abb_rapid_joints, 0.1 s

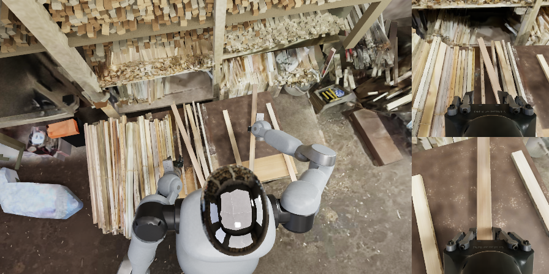R joints -26 56 -52 65 104 -21 39, 522 -254 64, 34 -6 -94, -15 -99 1, 29. L joints 107 -71 -22 -130 -39 41 -35, 325 211 266, 65 1 -76, 9 -99 6, 48. Camera -37 49 1579, 33 0 -94, -5 -100 -1
T_ROB_R: MoveAbsJ [-25.6,55.8,-52.4,65.2,103.5,-21.1,39.1], vmax, fine, tool0;
T_ROB_R: g_MoveTo 29.3;
T_ROB_L: MoveAbsJ [107.0,-70.6,-21.8,-130.1,-38.7,41.0,-35.4], vmax, fine, tool0;
T_ROB_L: g_MoveTo 47.7;

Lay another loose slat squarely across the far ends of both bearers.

T_ROB_R: MoveAbsJ [-28.7,59.3,-46.5,64.6,111.1,-12.1,50.6], vmax, fine, tool0;
T_ROB_R: g_MoveTo 0.0;
T_ROB_L: MoveAbsJ [80.5,-64.8,-9.0,-125.0,-81.6,42.2,-78.0], vmax, fine, tool0;
T_ROB_L: g_MoveTo 46.0;
